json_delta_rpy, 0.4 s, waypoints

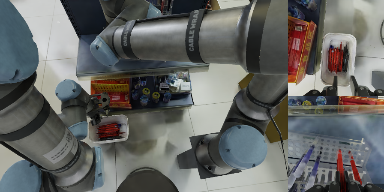R 533 2 686, 31 -2 -95, 6 100 0, 9. L 261 164 468, 2 -9 -100, -100 -6 -2, 24. Camera -21 -15 1250, 41 -6 -91, -15 -99 0

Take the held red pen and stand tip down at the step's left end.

{"right": {"position": {"x": 0.0, "y": 0.0, "z": -16.4}, "rotation": {"roll": -0.1, "pitch": 0.1, "yaw": 0.0}, "grip": 0.00}, "left": {"rotation": {"roll": 0.0, "pitch": 0.1, "yaw": 0.0}, "grip": 0.28}}
